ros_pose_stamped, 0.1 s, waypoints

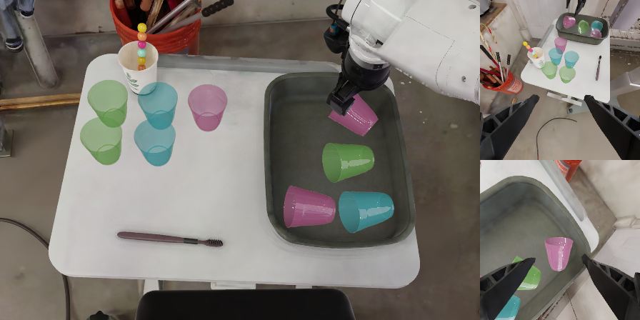R 576 -224 102, 21 -7 -97, 73 -65 21, 83. L 485 371 225, 15 -54 -83, -96 -27 0, 84. Camera -3 8 858, 50 -2 -87, 0 -100 3
right_pose: {position: {x: 0.5758, y: -0.2236, z: 0.1025}, orientation: {x: 0.905, y: 0.410, z: 0.083, w: 0.076}}
right_gripper: {position: 0.0832}
left_pose: {position: {x: 0.4846, y: 0.3709, z: 0.2250}, orientation: {x: 0.762, y: -0.578, z: 0.232, w: 0.178}}
left_gripper: {position: 0.0844}

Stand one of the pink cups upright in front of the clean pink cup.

right_pose: {position: {x: 0.5868, y: -0.2268, z: 0.0527}, orientation: {x: 0.905, y: 0.410, z: 0.082, w: 0.077}}
right_gripper: {position: 0.0844}
left_pose: {position: {x: 0.4842, y: 0.3709, z: 0.2255}, orientation: {x: 0.763, y: -0.577, z: 0.233, w: 0.177}}
